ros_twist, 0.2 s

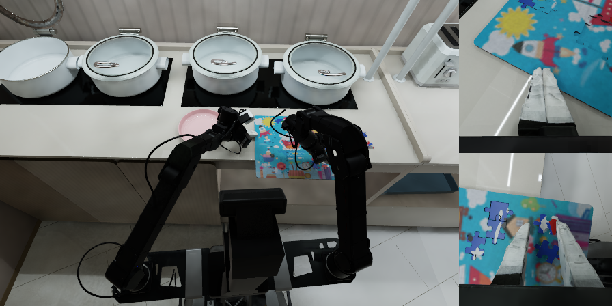R 347 -343 50, 2 -67 -75, -100 -2 0, 32. L 489 -102 15, 36 -79 -50, -91 -41 -1, 0. Camera -113 44 809, 54 -4 -84, -6 -100 0

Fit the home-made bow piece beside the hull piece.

right_twist: {linear: {x: -0.031, y: -0.003, z: -0.031}, angular: {x: -0.02, y: 0.00, z: -0.41}}
right_gripper: {position: 0.033}
left_twist: {linear: {x: 0.000, y: 0.000, z: 0.000}, angular: {x: 0.00, y: 0.00, z: 0.00}}
left_gripper: {position: 0.000}
